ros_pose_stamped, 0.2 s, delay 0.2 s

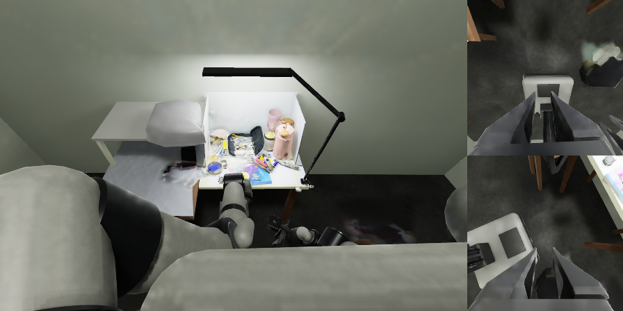R 354 -104 135, 22 48 -85, 91 -42 0, 27. L 437 46 135, -1 0 -100, -1 -100 0, 26. Base. Camera 64 58 894, 69 -2 -73, -3 -100 0
right_pose: {position: {x: 0.3537, y: -0.1038, z: 0.1350}, orientation: {x: -0.809, y: -0.520, z: -0.232, w: 0.147}}
right_gripper: {position: 0.0270}
left_pose: {position: {x: 0.4369, y: 0.0457, z: 0.1348}, orientation: {x: -1.000, y: 0.003, z: 0.003, w: 0.000}}
left_gripper: {position: 0.0265}
base: {forward: 0.0000, left: 0.0000, turn_left: 0.000}

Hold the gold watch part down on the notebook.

left_pose: {position: {x: 0.4367, y: 0.0457, z: 0.1348}, orientation: {x: -1.000, y: 0.002, z: 0.004, w: 0.000}}
left_gripper: {position: 0.0264}
base: {forward: 0.0197, left: -0.0002, turn_left: -0.002}
